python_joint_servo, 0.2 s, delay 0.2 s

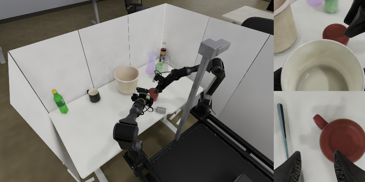R joints 38 83 -48 -6 27 12, 276 -88 152, 41 32 -86, 54 -84 -5, 40. L joints -48 66 -31 24 4 -17, 230 66 209, 56 -60 -57, -76 -64 -8, 87. Camera -351 527 1049, 57 -39 -72, -57 -82 0
right.servo_j([0.668, 1.452, -0.835, -0.105, 0.477, 0.217])
right.gripper.move(0.040)
left.servo_j([-0.832, 1.147, -0.542, 0.424, 0.067, -0.304])
left.gripper.move(0.087)

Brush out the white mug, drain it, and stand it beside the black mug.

right.servo_j([0.764, 1.724, -1.174, -0.109, 0.754, 0.226])
left.servo_j([-0.846, 0.935, -0.348, 0.421, 0.014, -0.303])
left.gripper.move(0.046)
